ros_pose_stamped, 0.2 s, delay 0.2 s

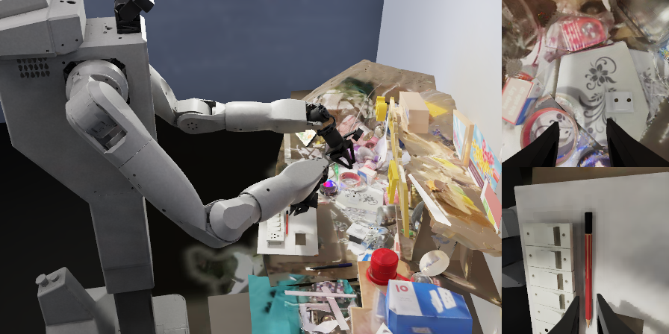R 560 -32 60, -29 24 -93, 91 -23 -34, 14. L 805 115 129, 53 -37 -76, -58 -81 0, 39. Base. Camera 136 -1534 1307, 15 81 -56, 98 -18 0
right_pose: {position: {x: 0.5602, y: -0.0319, z: 0.0600}, orientation: {x: -0.782, y: -0.592, z: 0.042, w: 0.187}}
right_gripper: {position: 0.0137}
left_pose: {position: {x: 0.8052, y: 0.1153, z: 0.1286}, orientation: {x: 0.894, y: -0.287, z: 0.328, w: 0.104}}
left_gripper: {position: 0.0389}
base: {forward: 0.0000, left: 0.0000, turn_left: 0.000}

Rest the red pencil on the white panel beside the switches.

right_pose: {position: {x: 0.5576, y: -0.0447, z: 0.0713}, orientation: {x: -0.781, y: -0.592, z: 0.041, w: 0.195}}
right_gripper: {position: 0.0134}
left_pose: {position: {x: 0.8052, y: 0.1154, z: 0.1284}, orientation: {x: 0.894, y: -0.288, z: 0.327, w: 0.103}}
left_gripper: {position: 0.0397}
base: {forward: -0.0001, left: 0.0002, turn_left: 0.000}
